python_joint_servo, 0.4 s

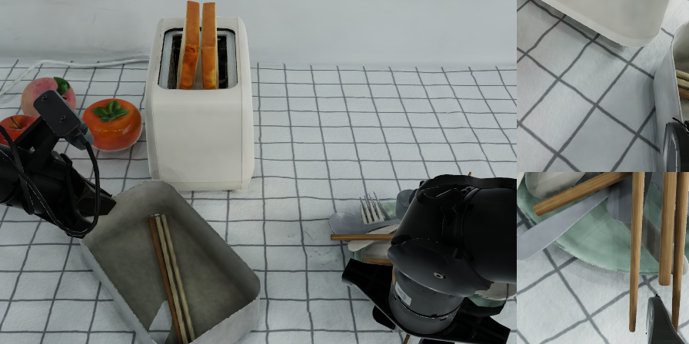R joints 38 104 -59 -25 45 89, 301 -138 41, 25 -16 -95, -51 -86 1, 21. L joints 4 115 -69 -65 39 104, 452 200 56, 41 -53 -74, -79 -61 1, 2. Camera 12 30 520, 73 -2 -68, -1 -100 2
right.servo_j([0.671, 1.808, -1.025, -0.436, 0.786, 1.551])
right.gripper.move(0.021)
left.servo_j([0.062, 2.009, -1.206, -1.130, 0.684, 1.819])
left.gripper.move(0.002)

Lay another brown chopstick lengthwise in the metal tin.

right.servo_j([0.670, 1.819, -1.021, -0.437, 0.768, 1.551])
right.gripper.move(0.022)
left.gripper.move(0.000)
